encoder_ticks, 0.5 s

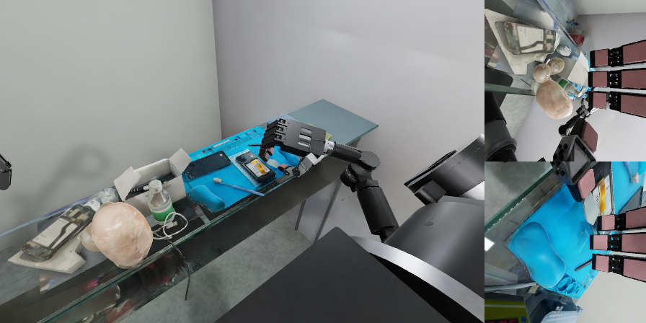R joints 106 -64 -61 -76 114 73 -100, 537 -498 41, 9 89 -45, 100 -7 6, 48, tips -26 92 160, -23 147 174, -35 161 143, -32 181 117. L joints 7 52 146 82 23 25 41, 588 174 282, -59 -78 19, -74 62 26, 40, tips -21 -99 156, -32 -139 155, -37 -159 131, -36 -177 103. Torso joints 166. Base. Head -36 41. Camera 96 -37 595, 61 -44 -66, -58 -82 0
3253,1319,1352,1189,3339,2880,912,48,-26,92,160,-23,147,174,-35,161,143,-32,181,117,2128,2637,3705,2978,2307,2338,2512,40,-21,-99,156,-32,-139,155,-37,-159,131,-36,-177,103,166,0,0,2048,1636,2518

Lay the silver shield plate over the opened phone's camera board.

3261,1281,1335,1154,3291,2813,923,47,-26,92,160,-23,147,174,-35,162,144,-31,181,117,2128,2637,3705,2978,2307,2338,2512,39,-20,-99,156,-32,-139,155,-37,-160,131,-36,-177,103,166,0,0,2048,1638,2517
